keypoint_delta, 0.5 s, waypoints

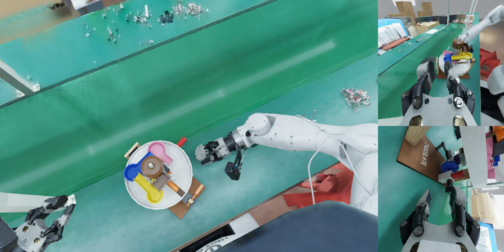R 43 845 159, -85 34 -40, -48 -81 33, 47. L -297 580 2, 62 8 78, 78 0 -62, 20. Camera 910, 0 95 33, 100 0 0

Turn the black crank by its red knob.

R495514506497496504501504502 L501500499502500498495500504
